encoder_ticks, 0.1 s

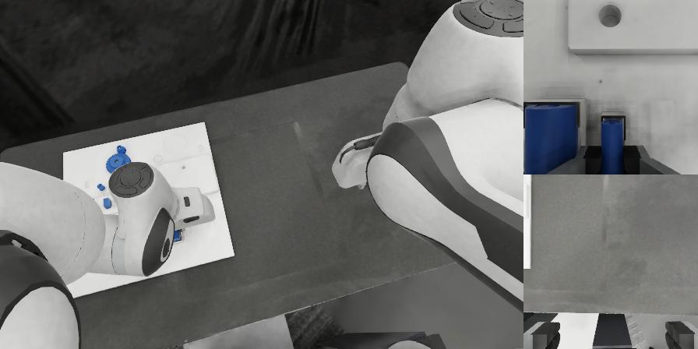R joints 1 -37 -1 -158 -1 119 46, 325 -249 316, -4 -1 -100, -1 -100 1, 77. L joints -8 26 -4 -143 10 169 26, 440 140 32, 1 0 -100, -4 -100 0, 14. Camera 167 8 790, 41 -12 -90, -30 -95 -1
2056,1623,2042,247,2039,3400,2572,77,1960,2341,1998,417,2163,3975,2344,14

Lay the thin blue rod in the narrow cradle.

2056,1623,2042,247,2039,3400,2572,78,1958,2343,1998,418,2163,3976,2342,12
